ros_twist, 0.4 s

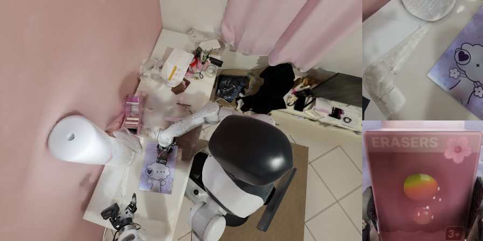R 372 114 34, -12 32 -94, 94 35 0, 88. L 354 442 322, 75 -32 -58, -38 -93 2, 120. Camera 202 148 1249, 17 -24 -96, -80 -60 0

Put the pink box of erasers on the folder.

right_twist: {linear: {x: -0.004, y: 0.002, z: -0.004}, angular: {x: 0.00, y: -0.01, z: -0.01}}
right_gripper: {position: 0.104}
left_twist: {linear: {x: 0.004, y: -0.119, z: -0.084}, angular: {x: 0.10, y: 0.10, z: -0.24}}
left_gripper: {position: 0.120}
